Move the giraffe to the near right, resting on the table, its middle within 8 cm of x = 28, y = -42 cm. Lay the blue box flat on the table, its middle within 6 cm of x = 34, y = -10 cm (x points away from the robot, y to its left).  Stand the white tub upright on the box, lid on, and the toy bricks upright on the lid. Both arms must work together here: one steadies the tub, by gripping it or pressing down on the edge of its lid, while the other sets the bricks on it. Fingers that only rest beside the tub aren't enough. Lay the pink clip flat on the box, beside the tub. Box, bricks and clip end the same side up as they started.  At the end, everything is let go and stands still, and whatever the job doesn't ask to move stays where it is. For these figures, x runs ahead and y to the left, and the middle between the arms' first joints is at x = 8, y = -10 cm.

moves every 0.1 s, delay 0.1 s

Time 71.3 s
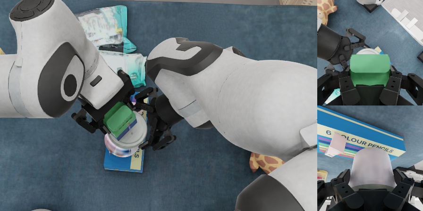C571 R488728310434571476534500406081e547587259 L482697308528593477431502427058e427592218

R496504505 L504510503497499501490
R498503502 L504506502
L504503502
L504502502
R501498500 L504502502
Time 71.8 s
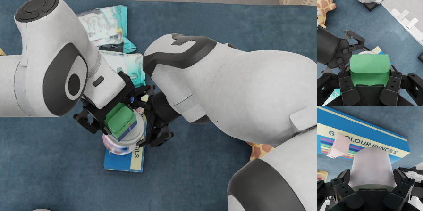C571 R487729311434571475535500406081e546588262 L482699308527593475432501427058e428591221

R501498500 L503501502
R501498500 L503501502
R501498500 L503500503
R501498499 L502499502
R501498499 L501499501
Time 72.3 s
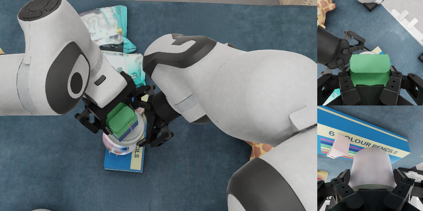C571 R487729311434571475535500406081e546588263 L483700308527593474432500427058e428590222

R501498499
R501498499
R501498499
R501498499
R504496500 L499497499
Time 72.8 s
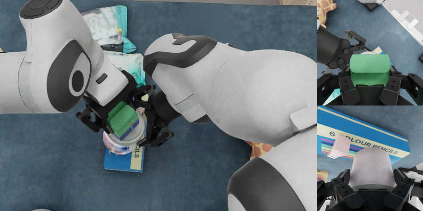C571 R487729312434571476534500406081e546588263 L483700309527593474432500427058e428590223

R507495500 L499496499
R510496501 L499496499
R512498500 L499496499
R511501498 L499496498
R510504497 L498497498
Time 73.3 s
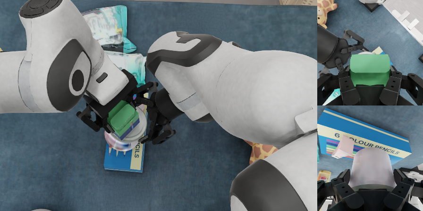C571 R489728313433571477533501406081e547588262 L484700309528593475432500426058e428590223

R507505496 L498497497
R505507495 L498498497
R503507495 L498498497
R501507495 L498498497
R499507495 L498499497
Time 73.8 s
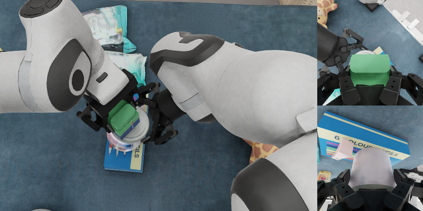C571 R490729313433571478533502406081e547588262 L484700309528593475432500426058e428590223

R497508495 L498500498
R495508494 L498501498
R493509494 L498503499
R492509494 L498504499
R492509494 L498504499
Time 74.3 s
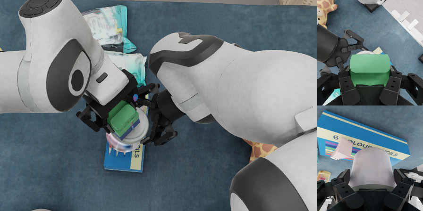C571 R489729312433571477534501406081e547588262 L484699309528593474432500427058e428590223

R493509495 L498505499
R495508496 L498506499
R496508497 L498506499
R496508497 L498506499
R496508497 L498506499
R497508498 L498505500
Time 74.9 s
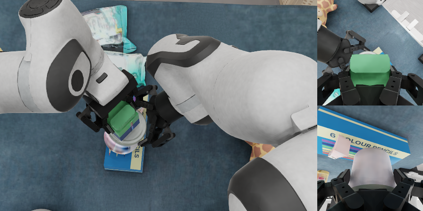C571 R488729311433571477534501406081e546588263 L484699309527593474432500427058e428590223

R498507499 L499505500
R500506500 L499504501
R502505501 L500503502
R504505501 L500502503
R504504502 L500502503
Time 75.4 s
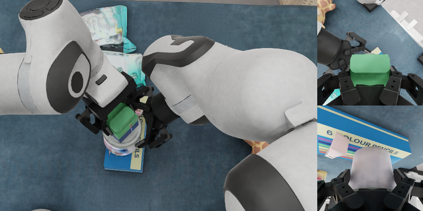C571 R486730311433570475535500406081e545588264 L483700308527593474432499427058e428590223

R505504502 L500501502
R505504502 L500501502
R505504502 L501501501
R505504502
R505504502
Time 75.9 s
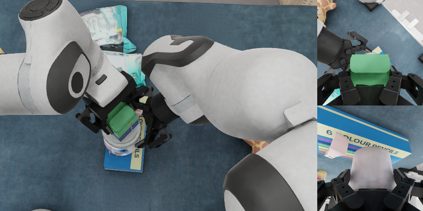C571 R486730311433570475535500406081e545588264 L483701308527593474432500426058e428590223

R505504502
R505504502
R506504502
R506504502
R506504502 L499501499
R506504502 L498503498
R506504502 L497506497
R506504502 L496508496
R506504502 L497510496
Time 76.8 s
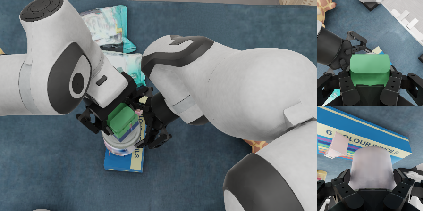C571 R486730311433570475535500406081e545588264 L483701308527593474432499427058e428590223

R506504502 L498511496
R506504502 L499510497
R506504502 L500509498
R506504502 L501507498
R506504502 L502505499
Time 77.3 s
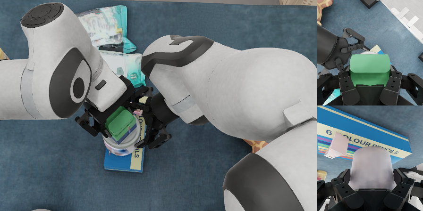C571 R486730311433570475535500406080e545588264 L482705308526593474432499427058e428590224

R506504502 L502504498
R506503502 L502503498
R506503502 L502503498
R506503502 L502503498
R506503502 L502503498
R506503502 L502503498
R506503502 L501503498
R506503502 L501503498
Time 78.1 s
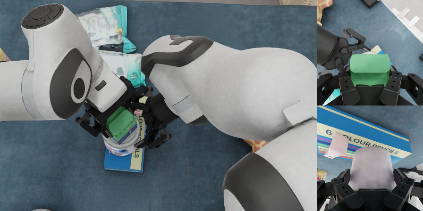C571 R486730310433570475535500406080e545588264 L482705308527593474432500427058e429589225

R506503502 L500502498
R506503502 L500502499
R506503502 L500502499
R506503502 L500502499
R506503503 L500502499
R506503503
R506503503
R506503503
R507503503 L500501499500500500522
R507503503 L500501499500500500522
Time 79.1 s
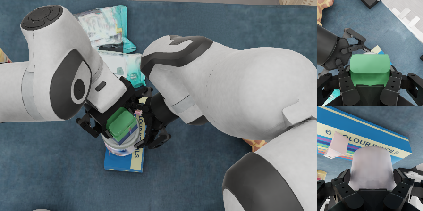C571 R485731310433570475535500406080e545588264 L482706307527593474432500427058e429589225

R507503503 L500500499500500500522
R507503503 L500498500500500500515
R507502503 L500495503500500500506
R507502503 L500494504
R507502503 L499488505
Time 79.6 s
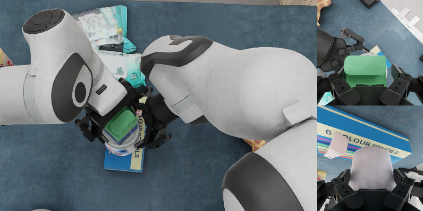C571 R485731310433570475535500406080e545588264 L482707306527593474432499427080e429589225

R507502503 L497483506
R504502501 L492472508
R501501500 L486462509
R501501500500501499514 L477456509
R501501500500501499505 L471454509
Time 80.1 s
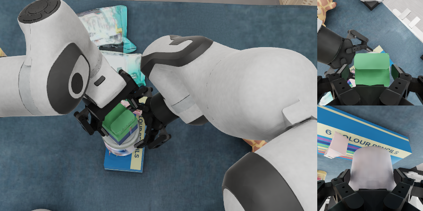C571 R485731310433570475535500406080e545588264 L482701310528593475432501427080e428590224

R505500501500501499505 L459461508
R509498502 L448468506
R514490506 L442477504
R520484510 L439483502
R528473517 L450488500
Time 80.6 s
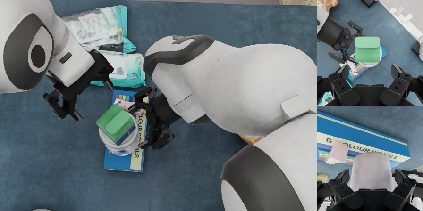C571 R489733311435572476534499406085e545589266 L469690315528593476432502426080e427591219

R534463523 L462491497
R534455526500500503500 L476492495
R533451525499501503500 L486493494
R524457517 L490493493
R516464509 L491493493
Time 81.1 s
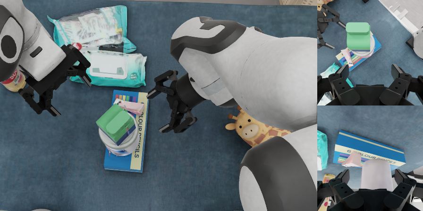C571 R502726321435572477535501406085e550588264 L459689316529593476433502426080e427591218

R507472501 L491494493
R501478496 L491494493
R499481494 L492494495
R499482494 L494496497
R499482495 L496498499
